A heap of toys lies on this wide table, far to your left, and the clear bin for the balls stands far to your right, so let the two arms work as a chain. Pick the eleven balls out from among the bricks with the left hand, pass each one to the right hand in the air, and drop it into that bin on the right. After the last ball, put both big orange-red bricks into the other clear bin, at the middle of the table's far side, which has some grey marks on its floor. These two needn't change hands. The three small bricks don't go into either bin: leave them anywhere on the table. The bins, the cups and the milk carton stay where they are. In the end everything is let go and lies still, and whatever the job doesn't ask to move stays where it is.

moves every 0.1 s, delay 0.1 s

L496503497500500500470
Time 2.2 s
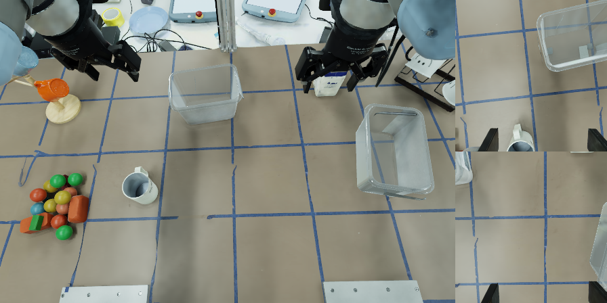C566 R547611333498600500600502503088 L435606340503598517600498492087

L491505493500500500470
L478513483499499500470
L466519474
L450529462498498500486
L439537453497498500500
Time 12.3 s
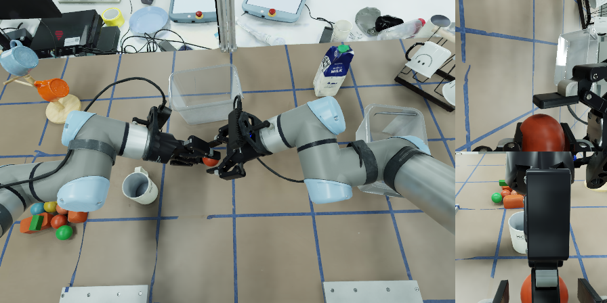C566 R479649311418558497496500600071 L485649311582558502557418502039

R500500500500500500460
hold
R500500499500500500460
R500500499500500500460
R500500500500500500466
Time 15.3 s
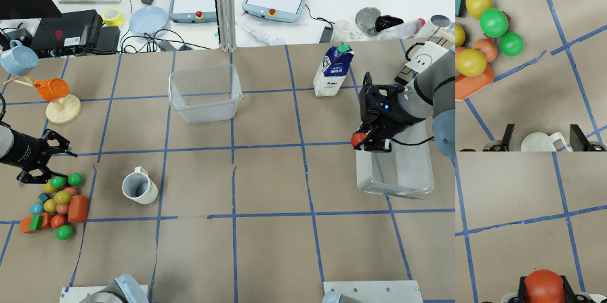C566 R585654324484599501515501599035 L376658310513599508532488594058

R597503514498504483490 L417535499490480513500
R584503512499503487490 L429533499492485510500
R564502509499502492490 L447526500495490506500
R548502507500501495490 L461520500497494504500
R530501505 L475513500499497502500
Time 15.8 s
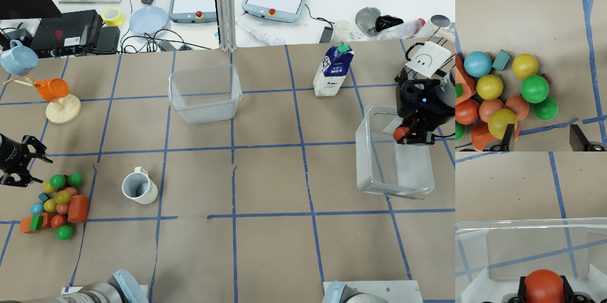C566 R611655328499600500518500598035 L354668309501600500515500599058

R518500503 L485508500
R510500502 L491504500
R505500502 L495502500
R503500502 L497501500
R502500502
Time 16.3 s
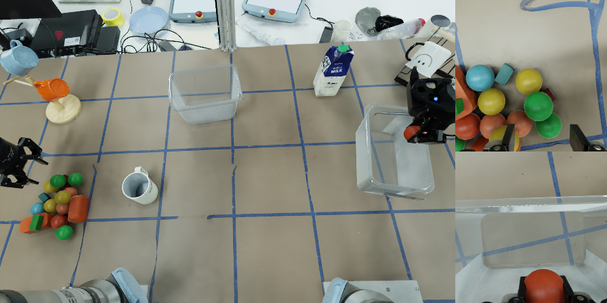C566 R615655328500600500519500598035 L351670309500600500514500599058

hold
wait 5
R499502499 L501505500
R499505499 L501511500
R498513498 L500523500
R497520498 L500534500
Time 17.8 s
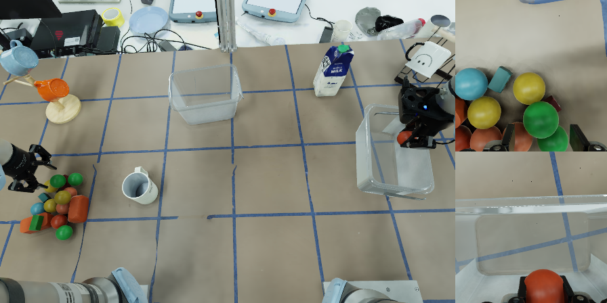C566 R614665328500600500519500598035 L350682309500600500514500599058

R495532497 L500529500
R496525497 L500525500
R497518497 L500522500
R498512498 L500516500
R498507498 L500510500
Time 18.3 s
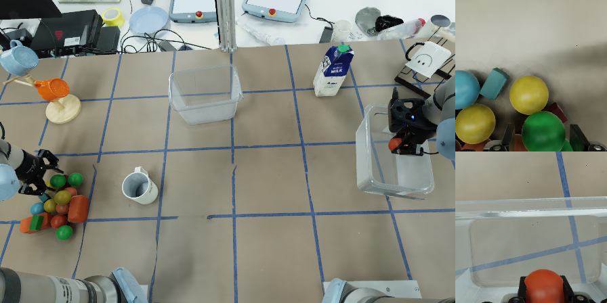C566 R614673328500600500519500598035 L350690309500600500514500599058

R498505499 L500506501
R499503499 L500503501
R499502499
hold
hold
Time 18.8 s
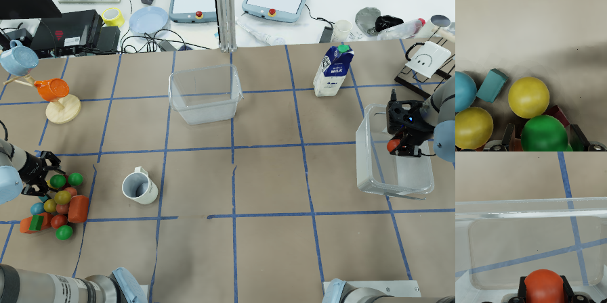C566 R613674328500600500519500598035 L350691309500600500514500599058

R499500499500500500537 L500500500500500500460
R500499500500500500537 L500499500500500500460
R500494500500500500537 L500499500500500500460
R500489500500500500537
R495474500500500500533 L500493500500500500460
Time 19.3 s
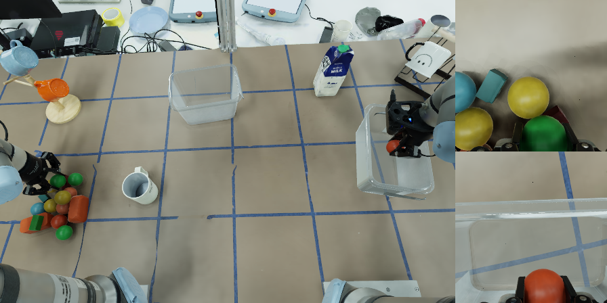C566 R613674327500600500519500598054 L350691309500600500514500599041

R491460500500500500517 L500487500500500500460
R475448497500500502500 L501468500500500500460
R460440495500499503500 L502450501500500500460
R440443491501498507500 L512430501502504498490
R424448489501497511500 L522415501504508495490
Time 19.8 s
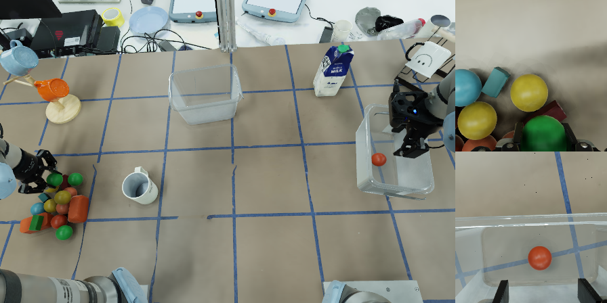C566 R606661326498600499518501598071 L351683309501600500514500599041

R412459487502497516500 L541411501508514492490
R405468486502496520500 L558412500511519488490
R400478485502496523500 L577424500514525485490
R398485485503495525500 L590436500516528483490
R396491483502494528500 L601452500517532481490
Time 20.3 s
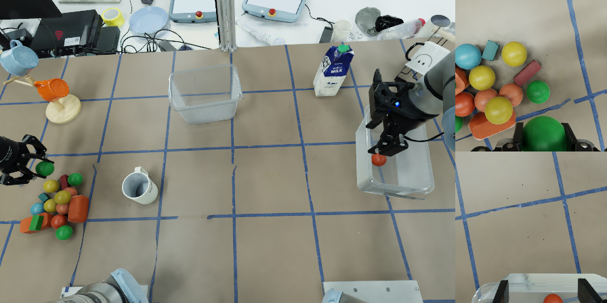C566 R579650322480598501514502599071 L366658310513599508531488594041

R395494483503494529500 L608464500519534480490
R395495483503494530500 L613477499519536478490
R395496483503494531500 L615485499520537477490
R395496484503494530500 L616490498521538477490
R395496484503493530500 L617494498521539477490
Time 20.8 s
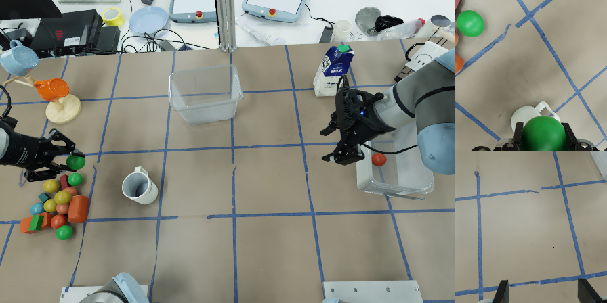C566 R547649317451587501507503600071 L400650310539590518557461572041

R395496485502494529500 L617496498521538477490
R395497485502494528500 L617497498521538477490
R396497486502494526500 L617497498520536477490
R396497487502495525500 L616498497519535478490
R400497489501495521500 L616498497517532480490
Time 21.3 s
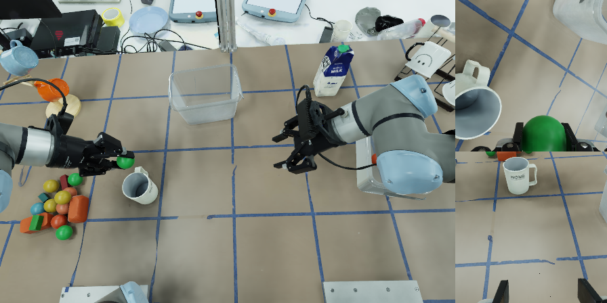C566 R515649313428569499500501600071 L435649310566574515566434535041

R403497491501496518500 L616498497516530481490
R414498493501497512500 L610499498514525484490
R423498494500498508500 L605499499512522487490
R436499496500499504500 L591500499508515491490
R446499497 L579500499505510494490
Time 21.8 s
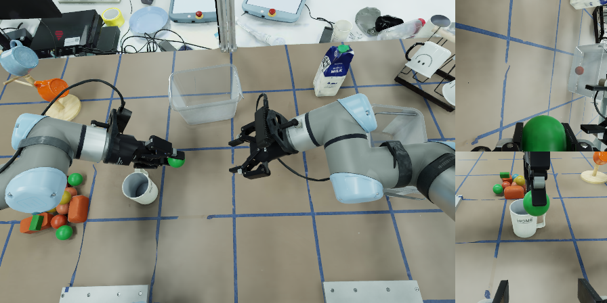C566 R489649310419558497497500600071 L468648310580560505560420507041

R459498499 L560499500503505497490
R469498500 L544499500501502498490
R480499500 L528499500
R488499501 L516500499
R493499501 L509500499
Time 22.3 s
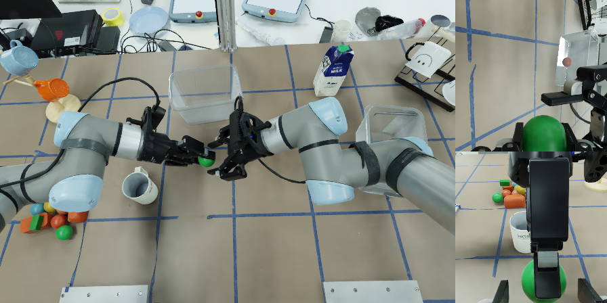C566 R479648310418558497497501600071 L483648310582558503558418502041

R497499501 L504500500
R498499501 L502500500
hold
hold
hold
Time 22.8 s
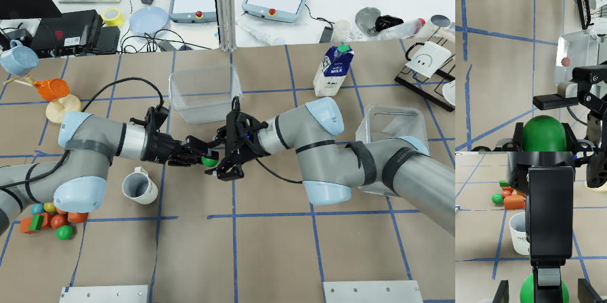C566 R478648310418558497497500600071 L484648310582557502557418503041

hold
R500500500500500500460
R500500500500500500460
R500500500500500500460
hold
R500500500500500500460
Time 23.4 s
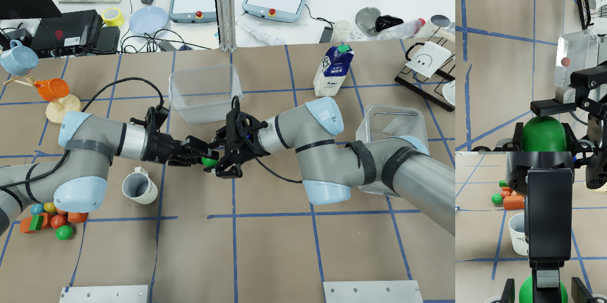C566 R477648310418558497497500600046 L484648310582557503557418502041

R500500500500500500460
R504498499500500500461 L502500498
R504498499500500500461 L501500498
R504498499500500500461 L501500498
R503498499
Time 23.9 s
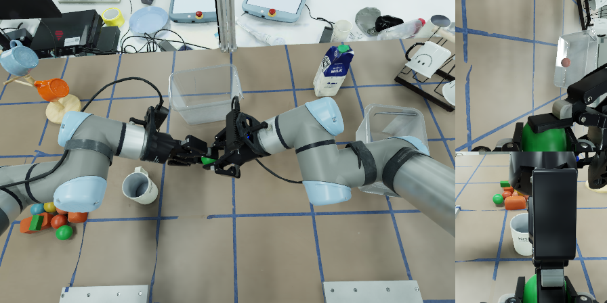C566 R478648309418557497496501600039 L484648310582557503557418502041

R503499500
R502499500
R502499500 L499501500500500501517
R502499501 L499501500500500501517
R502499501 L495497500500500501517
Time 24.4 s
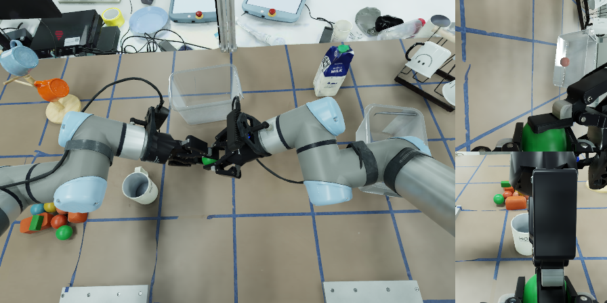C566 R478648309418557496496501600039 L484648310582557503557418502041

R502499501 L491493500500500501517
R508499501 L480485500500500501513
R514500500 L469478501
R534500501500501499490 L449481501500500504500
R551501501 L432485501500500508500
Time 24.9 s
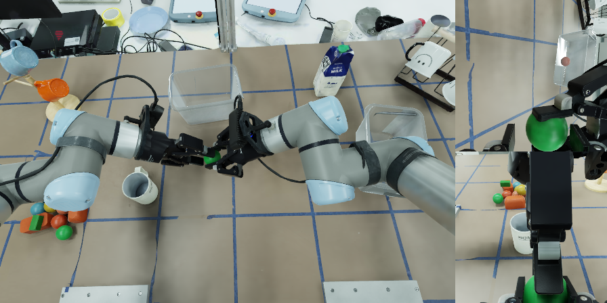C566 R480647310418558497496500600039 L479645310582558502558418503058

R574502504500502494490 L415494502500500513500
R592503506499502489490 L404500502500500517500
R604504509499503483490 L397505502500500521500
R612505510498504479490 L394508501500500524500
R615505512498505475490 L392510501499500526500
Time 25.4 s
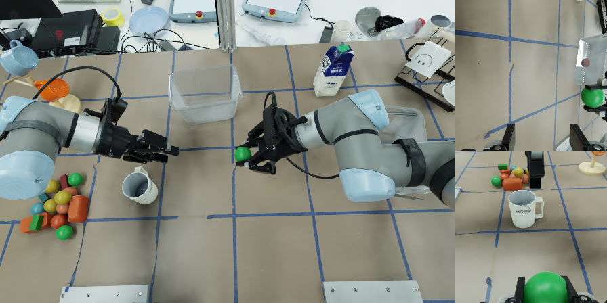C566 R505649312425566499499501600039 L452644311571570502570429503058

R618505512497506473490 L391512501499500528500
R619505513497506470490 L390514502499500530500
R619505513497506469490 L390515502499500531500
R620505514497507468490 L390519503499500531500
R620504514497507467490 L390522503499500531500
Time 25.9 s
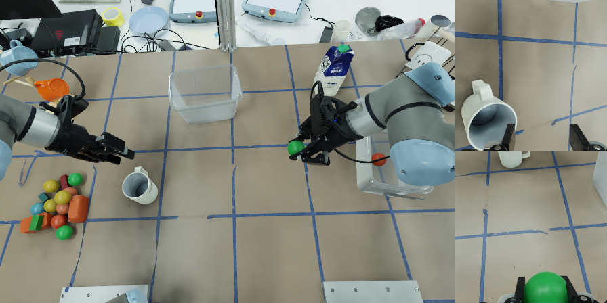C566 R541651317448585501506503600039 L420649311547588501588453503058

R620504514497507468490 L391526503499500530500
R620504514497507468490 L392530503499500529500
R620504514497506470490 L395536502499500528500
R620504515497506471490 L398541502499500526500
R616504515498505474490 L407545501499500523500
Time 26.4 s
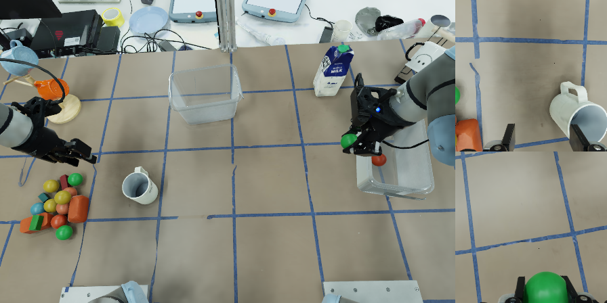C566 R577652322478598501514502599039 L388658312519598500598481503058

R610504514498505477490 L416547501500500520500
R596503512499504483490 L431545500500500515500
R583503510499503488490 L443541500500500511500
R563502508499502492490 L458533500500500507500
R547502506499501496490 L470525500500500504500
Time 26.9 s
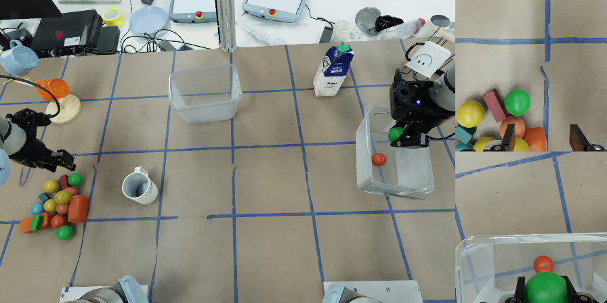C566 R606653326498600500518500598039 L366671312501600500600499503058

R530501504 L481517500
R518501502 L488510499
R509501501 L493505499
R505501500 L496503499
R502501500 L498501499
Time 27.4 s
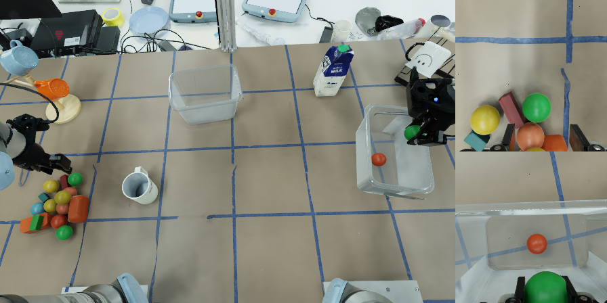C566 R614653327500600499519501598039 L362675312500600500600500503058

hold
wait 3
R500502502 L500505500500510500500
R500505504 L500510500500521500500
R501513509 L500515501500535500500
R501520513 L500518500499547500500
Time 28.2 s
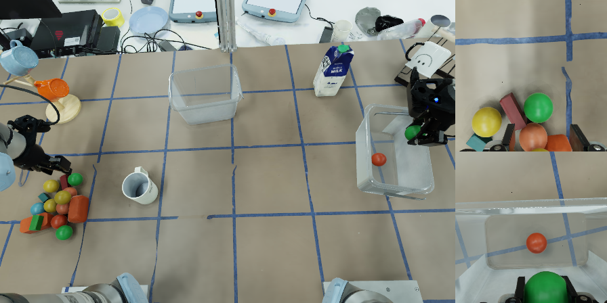C566 R614654327500600499519501598039 L361677312500600500600500493058

R502530520 L500520500499555500500
R502539525 L500521500499559500500
R502542527 L500524500500557500500
R502543527 L500526501500554500500
R502538524 L501528501500540500500
